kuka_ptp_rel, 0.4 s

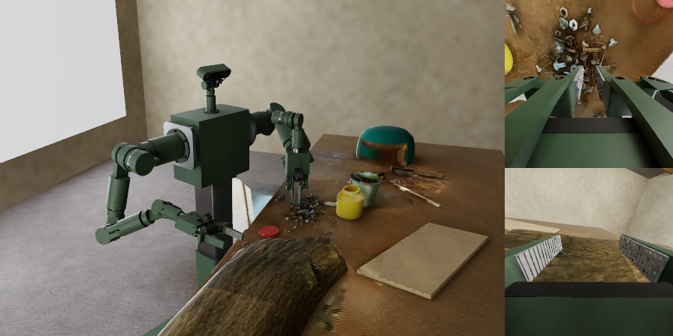R joints 86 -77 67 127 -30 -39 -153, 561 -401 131, 99 8 -7, 9 -99 14, 85. L joints -144 -114 140 -90 -40 135 -39, 436 107 64, 1 0 -100, -65 -76 0, 20. Torso joints 357. Base. Camera 1445 -1315 841, -62 70 -34, 75 66 0

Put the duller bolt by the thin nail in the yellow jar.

L: PTP_REL {A1 1.44, A2 -0.15, A3 1.88, A4 -1.86, A5 -1.28, A6 0.09, A7 0.21}
L: GRIP(22.4)
